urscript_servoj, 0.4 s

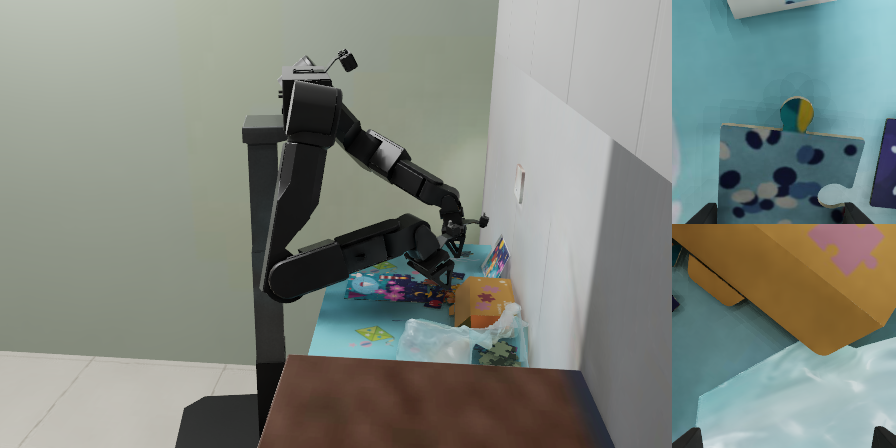R joints 11 19 5 -117 -21 11 74, 417 -200 141, 45 21 -87, 42 -91 -1, 62. L joints 40 -32 -71 78 60 26 -58, 570 188 51, 19 -7 -98, -31 -95 1, 45. Torso joints 20. Base. Camera 55 -1615 811, 7 94 -34, 100 -8 0
servoj([0.1992, 0.3271, 0.0850, -2.0480, -0.3652, 0.1963, 1.2893]) # right
rq_move(97) # right
servoj([0.7007, -0.5561, -1.2421, 1.3577, 1.0552, 0.4501, -1.0159]) # left
rq_move(141) # left
set_torso([0.020])
set_base([0.000, 0.000, 0.0000])

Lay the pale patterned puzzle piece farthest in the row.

servoj([0.7021, -0.6477, -1.2135, 1.2702, 1.0669, 0.2033, -0.8519]) # left
rq_move(151) # left
set_base([0.000, 0.000, 0.0001])
